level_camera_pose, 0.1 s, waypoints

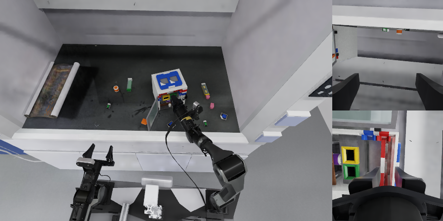R 45 782 533, -42 1 91, -5 -100 -2, 26. L -303 850 291, 13 7 99, -99 7 13, 86. Camera 940, 1 86 51, 100 -1 0
R511696383458501591495400498026 L424713323513507599401507513086

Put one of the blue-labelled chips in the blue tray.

R511702379454509588470405494027 L424713323513508599401507513086
